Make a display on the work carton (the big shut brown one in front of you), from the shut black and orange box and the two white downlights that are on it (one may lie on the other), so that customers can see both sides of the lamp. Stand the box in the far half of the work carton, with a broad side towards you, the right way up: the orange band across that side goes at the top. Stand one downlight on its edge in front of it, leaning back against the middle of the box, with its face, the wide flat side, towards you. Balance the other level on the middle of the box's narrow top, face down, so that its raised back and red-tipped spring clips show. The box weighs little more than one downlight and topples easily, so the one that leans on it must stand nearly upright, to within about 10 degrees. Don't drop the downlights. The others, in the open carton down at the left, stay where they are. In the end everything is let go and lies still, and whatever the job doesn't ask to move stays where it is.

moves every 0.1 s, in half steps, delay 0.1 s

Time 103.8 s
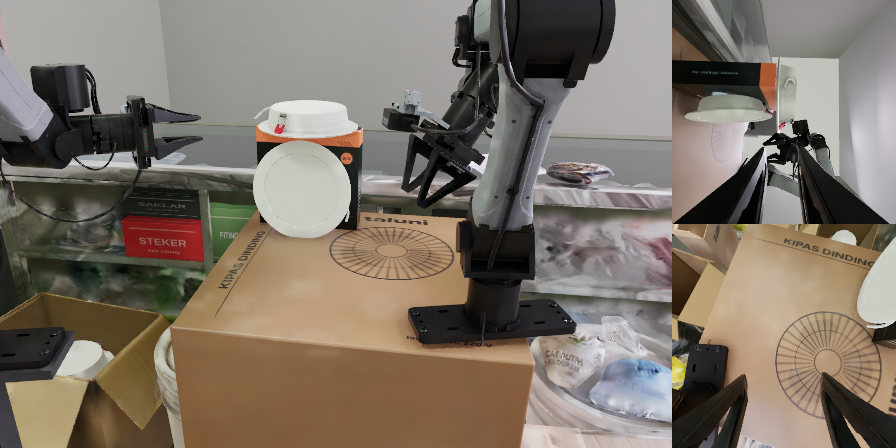C522 R527564435446583488481501598065 L446546464590503544501400505029

L494470492511502497500
L497470495511502499500
L497472495511502499500
L497470495513502497500
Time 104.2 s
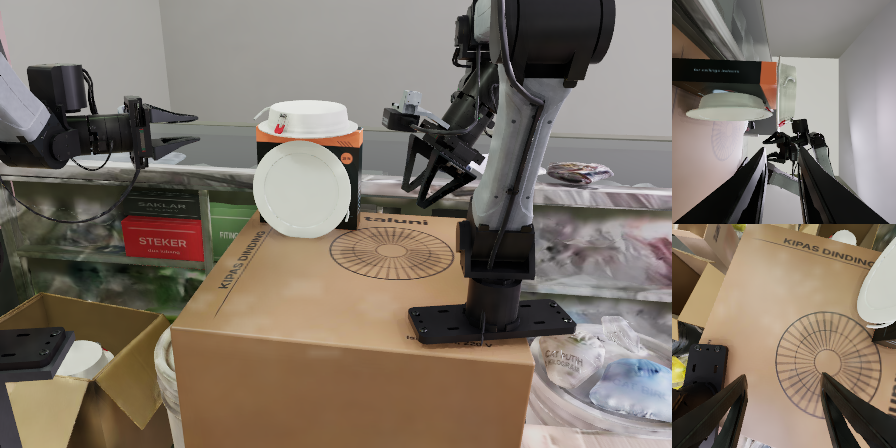C522 R527564435446583488481501598065 L446546463590504543501400506029

L497470497513502497500
L497470497515502498500
L497470497515502498500
L497470497515500498500
L496470499515500498500
L496470499515500498500
L496470499515500498500
L496470499515500498500
L496470499515500498500
L496470499513500497500
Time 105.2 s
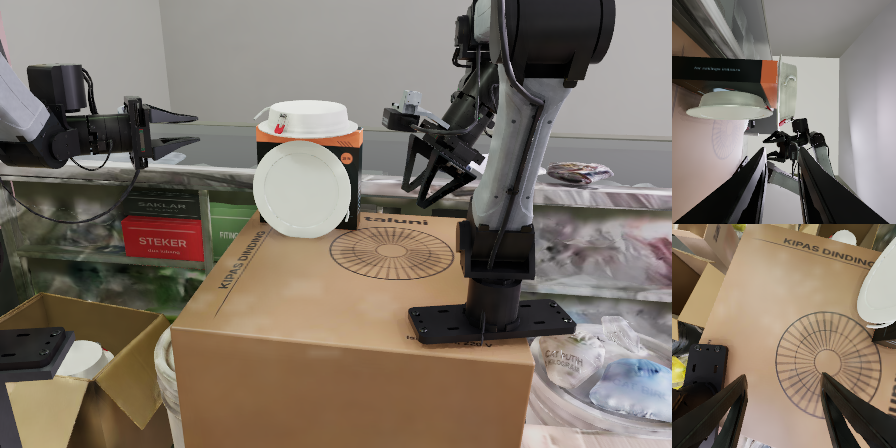C522 R527564435446583488481501598065 L446545463590503543501400505029

L497474497513502499500
L499482498509502498500
L500488500
L502490500
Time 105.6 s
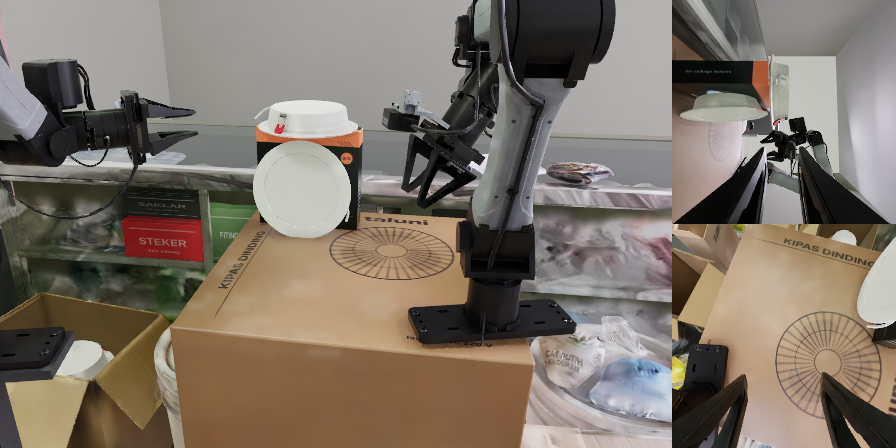C522 R527564435446583488481501598065 L445543463590501543500400501029

L502492500
L500494500
L500494500
L502494500
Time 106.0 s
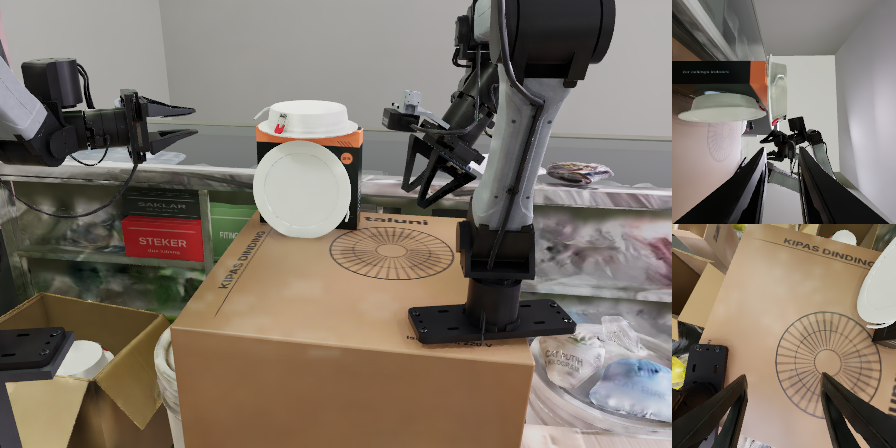C522 R527564435446583488481501598065 L445543463590501543500400501029

done
